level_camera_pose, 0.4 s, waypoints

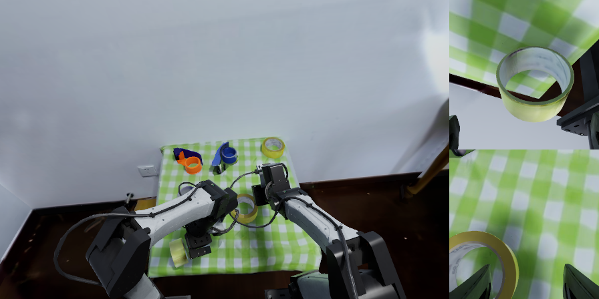R 112 711 462, -15 76 63, 98 1 22, 51. L -144 714 288, -46 89 -2, 37 18 -91, 97. Camera 829, -3 72 69, 100 4 0
R528678366485576563598501522051 L464678322454589498537518409097

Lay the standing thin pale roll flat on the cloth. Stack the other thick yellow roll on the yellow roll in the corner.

R525680358486576563598500522052 L464682320451587497537518409098
